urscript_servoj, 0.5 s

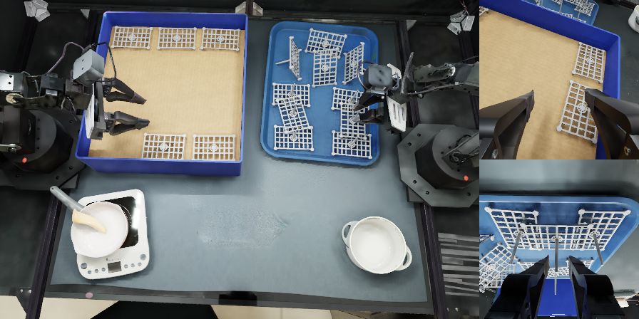R joints -54 -30 71 48 35 -85, 104 -265 63, 3 58 -82, -100 4 0, 25. L joints 13 -54 74 -11 12 -2, 47 214 151, 12 -82 -56, -94 -27 20, 53. Camera -277 -1 813, 32 1 -95, 4 -100 0
servoj([-0.9417, -0.5209, 1.2430, 0.8440, 0.6065, -1.4876]) # right
rq_move(135) # right
servoj([0.2210, -0.9429, 1.3003, -0.1863, 0.2156, -0.0411]) # left
rq_move(0) # left

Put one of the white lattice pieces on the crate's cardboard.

servoj([-0.9371, -0.4943, 1.2592, 0.8840, 0.5703, -1.5213]) # right
rq_move(179) # right
